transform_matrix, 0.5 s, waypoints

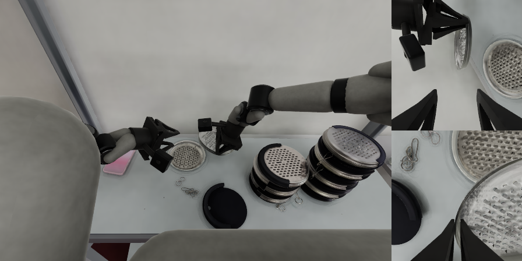R 481 -30 102, -9 32 -94, 100 -1 -10, 6. L 453 119 194, 48 -72 -50, -30 40 -87, 43. Base. Camera 65 63 618, 71 -2 -71, -1 -100 2
right matrix: 0.038 0.995 -0.092 0.481 0.946 -0.006 0.325 -0.030 0.323 -0.099 -0.941 0.102; gripper: 0.006
left matrix: -0.824 -0.302 0.479 0.453 -0.566 0.399 -0.722 0.119 0.027 -0.866 -0.500 0.194; gripper: 0.043
base: 0.000 0.000 0.000

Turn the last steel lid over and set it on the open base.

right matrix: -0.276 0.941 -0.195 0.464 0.865 0.332 0.377 -0.022 0.420 -0.064 -0.905 0.118; gripper: 0.000
left matrix: -0.824 -0.302 0.479 0.453 -0.565 0.399 -0.722 0.119 0.027 -0.866 -0.499 0.195; gripper: 0.044
